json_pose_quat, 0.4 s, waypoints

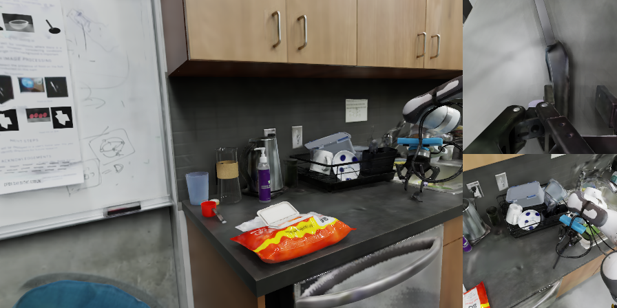R 488 -319 25, -22 54 -81, 93 36 -1, 45. Camera -105 669 333, 91 -38 -14, -39 -92 -6
{"arm": {"position": [0.488, -0.319, 0.025], "rotation": [0.256, -0.537, -0.785, -0.171], "gripper": 0.045}}

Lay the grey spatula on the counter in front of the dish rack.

{"arm": {"position": [0.501, -0.321, 0.117], "rotation": [0.103, -0.449, -0.875, -0.146], "gripper": 0.088}}
